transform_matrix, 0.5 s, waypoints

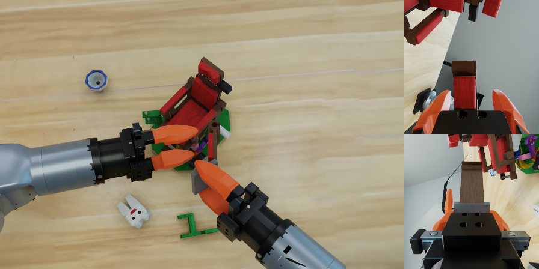R 230 -4 254, 72 65 -26, -36 3 -93, 52. L 283 12 249, 16 -97 -20, 33 -14 93, 50. Camera 138 1 756, 30 -2 -95, -8 -100 0
right matrix: 0.597 -0.358 0.718 0.230 -0.762 0.027 0.647 -0.004 -0.251 -0.933 -0.257 0.254; gripper: 0.052
left matrix: 0.928 0.334 0.164 0.283 0.221 -0.140 -0.965 0.012 -0.300 0.932 -0.204 0.249; gripper: 0.050

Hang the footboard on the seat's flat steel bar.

right matrix: 0.584 -0.376 0.720 0.230 -0.756 0.072 0.651 -0.006 -0.297 -0.924 -0.242 0.262; gripper: 0.038
left matrix: 0.922 0.361 0.140 0.282 0.194 -0.119 -0.974 0.004 -0.335 0.925 -0.180 0.247
